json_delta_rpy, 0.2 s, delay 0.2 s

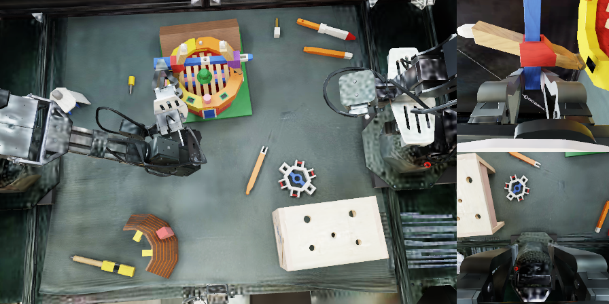R 0 -310 287, -1 5 -100, 100 -2 -1, 40. L 168 93 180, 96 26 -1, 0 -2 -100, 17. Camera -191 -26 901, 23 -2 -97, -5 -100 0

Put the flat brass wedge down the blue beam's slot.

{"right": {"position": {"x": 0.7, "y": -2.3, "z": -1.3}, "rotation": {"roll": -0.4, "pitch": -0.1, "yaw": 0.0}, "grip": 0.64}, "left": {"position": {"x": 0.0, "y": -0.2, "z": -0.5}, "grip": 0.00}}
